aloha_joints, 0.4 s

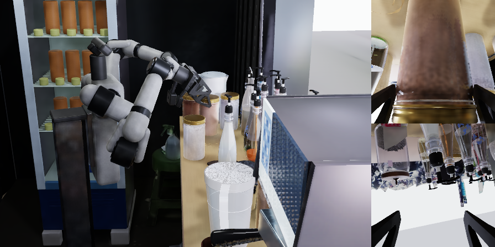R joints 31 77 115 -140 14 -52 -80, 317 -235 346, 86 1 -51, 7 99 15, 71. L joints 37 135 86 -130 -11 -25 -54, 469 95 179, 63 -5 -77, 9 100 1, 87. Camera -304 -1635 767, 34 87 -34, 93 -36 0
[0.644, 2.361, 1.500, -2.266, -0.185, -0.435, -0.941, 0.97, 0.544, 1.342, 1.999, -2.452, 0.239, -0.909, -1.404, 0.79]

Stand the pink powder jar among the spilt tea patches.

[0.637, 2.104, 1.516, -2.449, -0.146, -0.428, -1.102, 0.67, 0.565, 1.378, 1.940, -2.465, 0.172, -0.928, -1.368, 0.80]
